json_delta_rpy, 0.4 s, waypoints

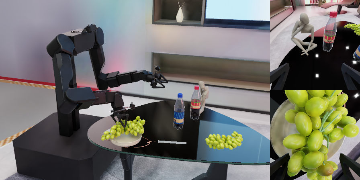R 369 -191 94, 27 -18 -95, 67 -67 31, 94. L 497 304 199, 95 4 -31, 3 -100 -2, 99. Camera 996 -1664 893, -32 88 -34, 94 35 0

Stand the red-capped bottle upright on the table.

{"right": {"position": {"x": -28.6, "y": 16.8, "z": 92.6}, "rotation": {"roll": 0.5, "pitch": -0.3, "yaw": 0.2}, "grip": 0.95}, "left": {"position": {"x": 132.8, "y": -72.8, "z": -47.3}, "rotation": {"roll": -1.0, "pitch": -4.2, "yaw": 0.6}, "grip": 0.91}}
